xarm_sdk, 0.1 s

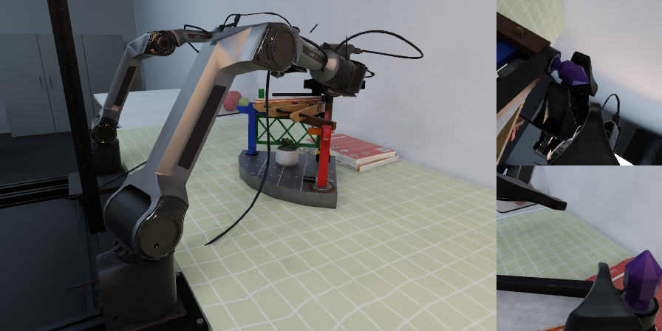R 542 19 236, 50 84 -19, 86 -51 -1, 47. L 526 98 299, 47 -84 -26, 47 -1 88, 49. Camera -46 -676 337, 42 84 -34, 89 -45 0
right.set_servo_cartesian([541.9, 19.1, 235.9, -178.3, -79.0, 57.4])
right.set_gripper_position(401)
left.set_servo_cartesian([525.8, 97.9, 298.5, 106.3, 23.1, 35.9])
left.set_gripper_position(417)

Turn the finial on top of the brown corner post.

right.set_servo_cartesian([542.0, 18.9, 237.9, -178.6, -79.1, 57.8])
right.set_gripper_position(410)
left.set_servo_cartesian([525.9, 97.9, 298.7, 106.3, 23.1, 35.9])
left.set_gripper_position(424)
